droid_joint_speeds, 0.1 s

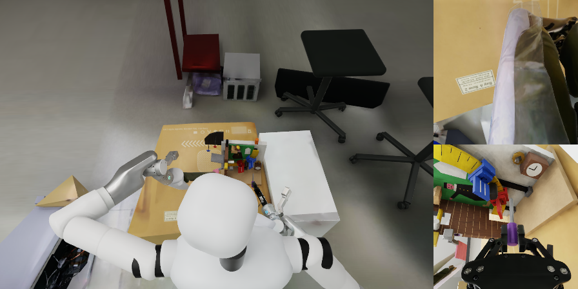R joints -21 37 -29 -107 6 0 -19, 405 -160 58, 94 26 -23, -11 -40 -91, 13. L joints -84 67 97 -115 -21 35 -57, 369 194 133, 11 -28 -96, -15 -95 26, 70. Camera -160 33 1250, 56 -1 -83, -4 -100 -1

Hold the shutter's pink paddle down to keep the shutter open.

[-0.24, -0.34, -0.07, -0.04, -0.03, -0.23, -0.02, 1.00, 0.00, 0.00, 0.00, 0.00, 0.00, 0.00, 0.00, 0.00]
